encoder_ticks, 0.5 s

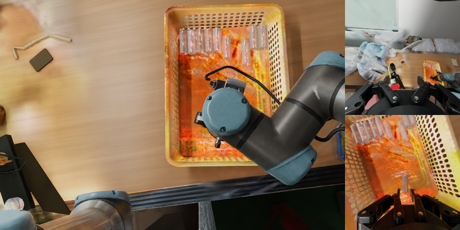R joints 134 -68 108 -130 -90 -109, 310 100 45, 0 0 -100, -45 -90 0, 34. L joints 0 -87 -27 -158 62 -90, 258 619 707, 47 -4 -88, 0 -100 4, 88. Camera 220 114 906, 17 12 -98, -14 -98 -15
3572,1269,3277,571,1024,804,34,2048,1054,1738,254,2755,1023,88

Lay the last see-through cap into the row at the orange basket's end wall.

3574,1286,3290,542,1024,796,34,2048,1054,1738,254,2755,1023,88
